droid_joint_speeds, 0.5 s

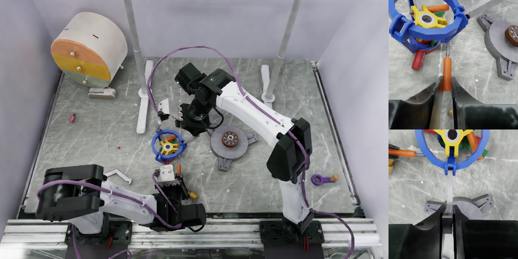R joints 45 117 115 -74 -17 -49, 282 12 164, -5 37 -93, 99 11 -1, 9. L joints -87 89 32 -10 -75 -83, 167 60 74, 97 -6 -24, 2 -96 29, 11. Camera -175 42 954, 51 -4 -86, -1 -100 4

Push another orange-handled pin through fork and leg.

[0.03, 0.03, -0.03, 0.06, 0.01, 0.03, 1.00, 0.00, 0.00, 0.00, 0.00, 0.00, 0.00, 1.00]
